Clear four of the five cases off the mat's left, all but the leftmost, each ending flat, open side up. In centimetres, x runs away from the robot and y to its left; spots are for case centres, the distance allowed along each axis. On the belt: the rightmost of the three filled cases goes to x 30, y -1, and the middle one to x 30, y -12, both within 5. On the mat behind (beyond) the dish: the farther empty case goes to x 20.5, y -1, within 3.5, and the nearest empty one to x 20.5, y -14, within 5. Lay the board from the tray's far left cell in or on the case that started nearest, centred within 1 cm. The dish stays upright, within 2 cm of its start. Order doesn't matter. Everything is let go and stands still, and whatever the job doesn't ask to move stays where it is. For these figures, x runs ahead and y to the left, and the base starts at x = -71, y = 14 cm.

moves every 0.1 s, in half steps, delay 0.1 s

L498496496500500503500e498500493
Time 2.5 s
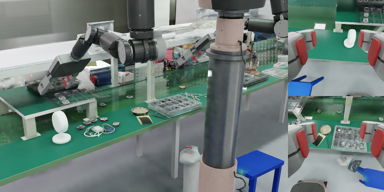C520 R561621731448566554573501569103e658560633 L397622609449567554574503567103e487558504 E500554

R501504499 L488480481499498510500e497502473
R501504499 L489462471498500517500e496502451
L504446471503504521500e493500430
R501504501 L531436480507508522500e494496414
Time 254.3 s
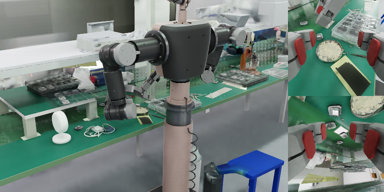C520 R493689783440579513480501402057e594646745 L495684747539549578589500455106e461653610 E500554

hold
hold
hold
hold
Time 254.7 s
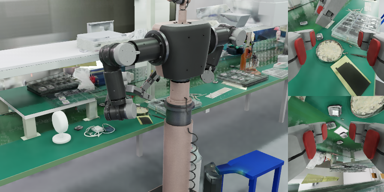C520 R493689783440579513480501402059e594646745 L495684747539549578589500455106e461653610 E500554

hold
hold
hold
R500500500500500500506
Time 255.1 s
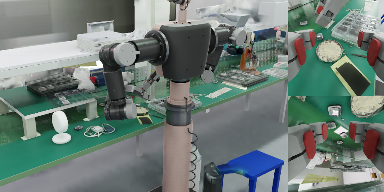C520 R493689783440579513480501402063e594646745 L495684747539549578589500455106e461653610 E500554

hold
hold
hold
hold
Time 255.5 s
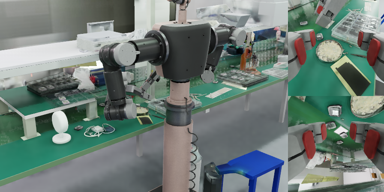C520 R493689783440579513480501402063e594646745 L495684747539549578589500455106e461653610 E500554

hold
hold
hold
hold
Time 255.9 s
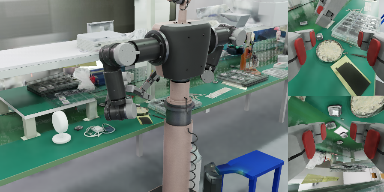C520 R493689783440579513480501402059e594646745 L495684747539549578589500455106e461653610 E500554

hold
R500500500500500500506
hold
hold
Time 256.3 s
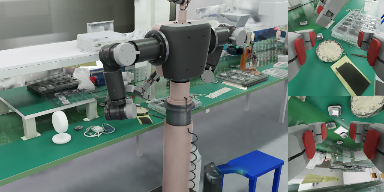C520 R493689783440579513480501402057e594646745 L495684747539549578589500455106e461653610 E500554

hold
hold
hold
hold
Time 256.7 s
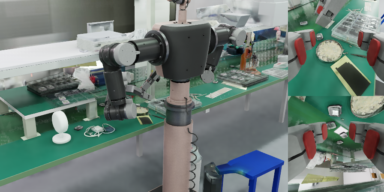C520 R493689783440579513480501402060e594646745 L495684747539549578589500455106e461653610 E500554

hold
hold
hold
R502500501500500500506
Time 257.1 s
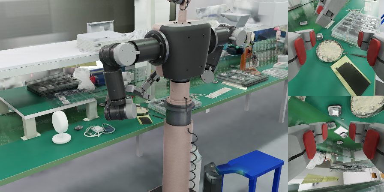C520 R493689783440579513480501402063e594646745 L495684747539549578589500455106e461653610 E500554

hold
hold
R500500500500500500505
hold
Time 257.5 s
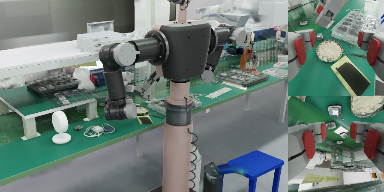C520 R493689783440579513480501402061e594646745 L495684747539549578589500455106e461653610 E500554

hold
hold
R500500500500500500505
hold
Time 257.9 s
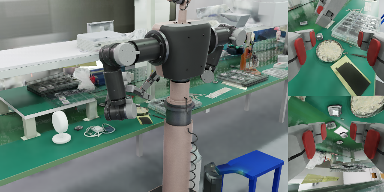C520 R493689783440579513480501402060e594646745 L495684747539549578589500455106e461653610 E500554

hold
R500500500500500500506
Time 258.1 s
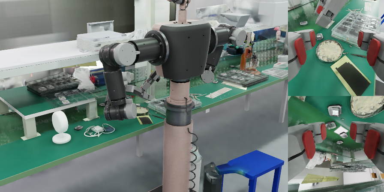C520 R493689783440579513480501402063e594646745 L495684747539549578589500455106e461653610 E500554

done
